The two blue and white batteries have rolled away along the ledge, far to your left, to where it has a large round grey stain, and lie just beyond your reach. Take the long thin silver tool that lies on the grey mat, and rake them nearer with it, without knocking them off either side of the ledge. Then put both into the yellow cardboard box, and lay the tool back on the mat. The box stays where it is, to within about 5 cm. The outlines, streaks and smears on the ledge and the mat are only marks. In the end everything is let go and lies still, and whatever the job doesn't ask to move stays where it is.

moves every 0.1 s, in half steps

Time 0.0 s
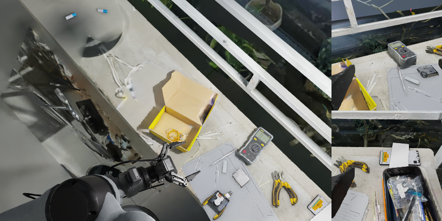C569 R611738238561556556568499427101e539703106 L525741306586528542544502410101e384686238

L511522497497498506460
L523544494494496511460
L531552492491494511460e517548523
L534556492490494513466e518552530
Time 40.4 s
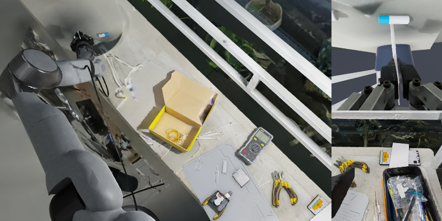C569 R611738238561556556568499427101e539703106 L406770445465541584408501461004e413662334

L511486480
L499466504
L494446511490500496500
L504442504479500490500
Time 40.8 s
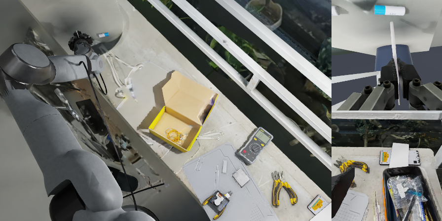C569 R611738238561556556568499427101e539703106 L406764443465548581408499461004e411654333

L521446504475500486500
L531460503472500486500
L530476504482500490500
L521482507490500493500
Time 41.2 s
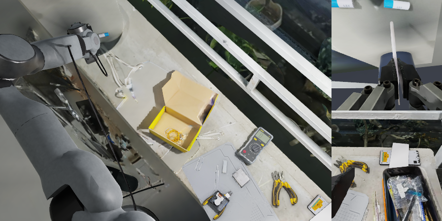C569 R611738238561556556568499427101e539703106 L410758443470563571408500461004e409644331

L517492503489500494500
L513488507490500496500
L508486509493498496500e506490503
L504492507e506492503
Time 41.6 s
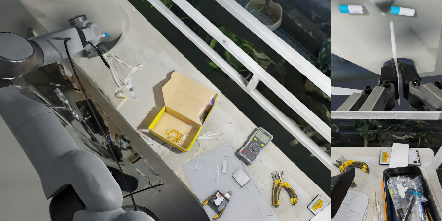C569 R611738238561556556568499427101e539703106 L413757444472569567408500461004e409643331

L499496504
hold
hold
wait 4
L520498483499500490500
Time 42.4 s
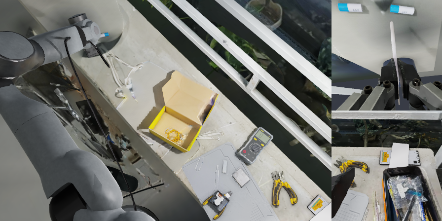C569 R611738238561556556568499427101e539703106 L414756443473570566408502461004e409642331

L540498466496498479500
L547498456492498475500
L550500454492498475500
L548498452492498475500
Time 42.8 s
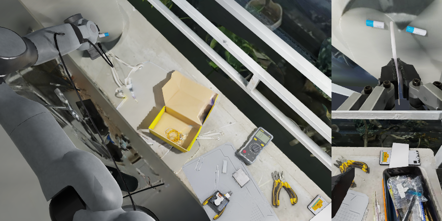C569 R611738238561556556568499427101e539703106 L423756435485577562411517458004e408634328

L551502449492498475500
L550500451492496475500
L550500451492496475500
L550498454493496476500
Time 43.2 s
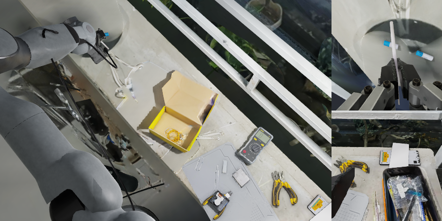C569 R611738238561556556568499427101e539703106 L434756426499582558417531454004e407628325

L548500452493496476500
L551500449493496473500e501470490
L548500449493496473500e503472489
L545502449492496477500
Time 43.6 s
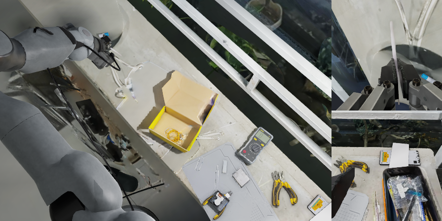C569 R611738238561556556568499427101e539703106 L445755416513583554426544449004e406623323

L547502448492496477500
L550498451492494475500
L547500451492494475500
L547500451493494476500
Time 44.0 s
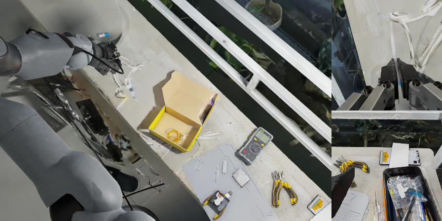C569 R611738238561556556568499427101e539703106 L456755407526582550438554444004e405621320

L547502448493494476500
L550502448492494477500
L547504448492492477500
L551502449492492477500e504494501
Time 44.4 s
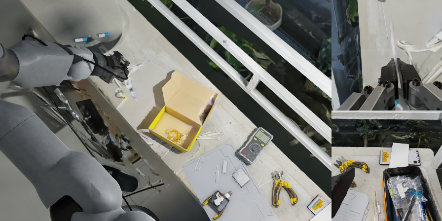C569 R611738238561556556568499427101e539703106 L466755397538579548451561437004e404621319

L548504446490492479500e506494503
L547504448492494480500
L547506448492492480500
L548508446490492479500
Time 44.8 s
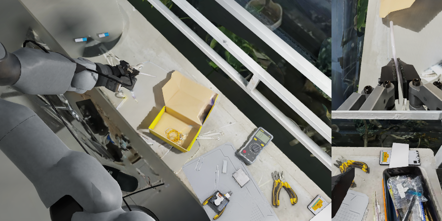C569 R611738238561556556568499427101e539703106 L476755387547575546465564431004e404621320

L551508444490492479500
L548508446490492482500
L550508445490492482500
L551508446490492482500
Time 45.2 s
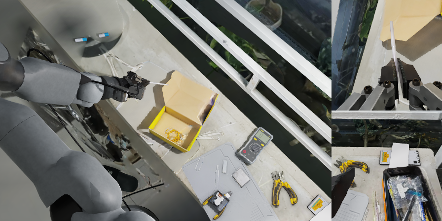C569 R611738238561556556568499427101e539703106 L486756377554571545479563426004e404624321

L550510445489492483500
L548510446489492483500
L548510446489490483500e511520520
L550510445489490483500e513524521
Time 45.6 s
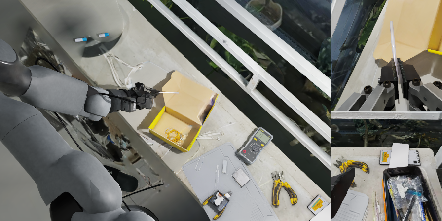C569 R611738238561556556568499427101e539703106 L495757368559567545493560420004e405628324

L550510442487492484500
L550510445487492484500
L548510446487492484500
L550510445486492486500
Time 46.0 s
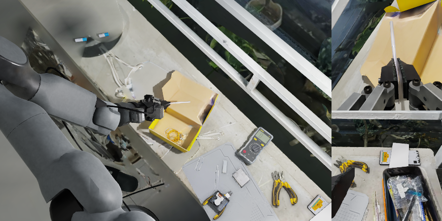C569 R611738238561556556568499427101e539703106 L505759358564564543504553415004e406635327

L550510445487490487500
L550510445487490487500
L548512444486492486500
L547512448487490487500
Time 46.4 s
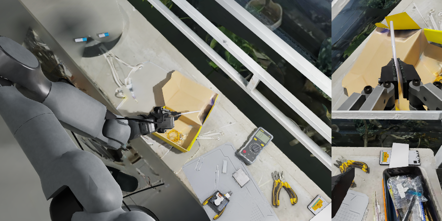C569 R611738238561556556568499427101e539703106 L515761348566561543516545412004e409645331

L547512448486490489500
L548512444484490490500
L547512448486490489500
L550514445486490489500
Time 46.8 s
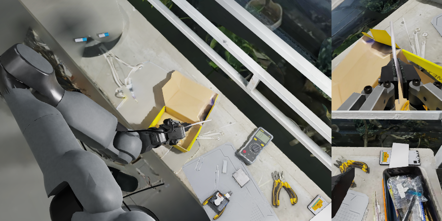C569 R611738238561556556568499427101e539703106 L525764338568560543527534410004e412657334

L547518448484488490500
L547518445484490490500
L544520448484490490500
L544522451483488491500e521580493
